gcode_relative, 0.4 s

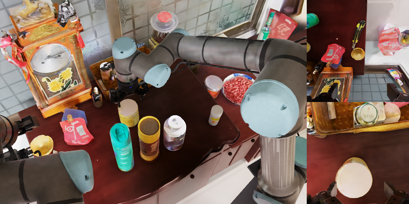R 496 22 136, -1 0 -100, -17 -98 0, 87. L 381 402 427, 47 0 -88, 1 100 0, 87. Camera -98 252 1118, 47 -27 -84, -49 -87 0

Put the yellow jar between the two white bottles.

T1 G91 G1 X-0.6 Y-0.7 Z-0.3 A-0.2 B-0.1 C0.0 S87.2
